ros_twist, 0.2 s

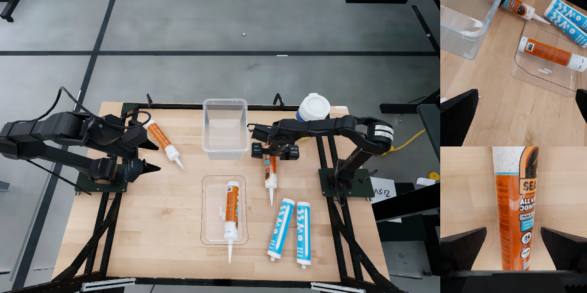R 98 -199 30, -1 -1 -100, 5 100 -1, 79. L -5 219 280, -2 -71 -71, -92 -27 30, 79. Camera -243 14 920, 40 1 -92, 2 -100 0

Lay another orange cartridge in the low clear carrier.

right_twist: {linear: {x: 0.003, y: 0.000, z: -0.034}, angular: {x: 0.01, y: -0.01, z: 0.03}}
right_gripper: {position: 0.039}
left_twist: {linear: {x: 0.000, y: 0.000, z: 0.000}, angular: {x: 0.00, y: 0.00, z: 0.00}}
left_gripper: {position: 0.080}
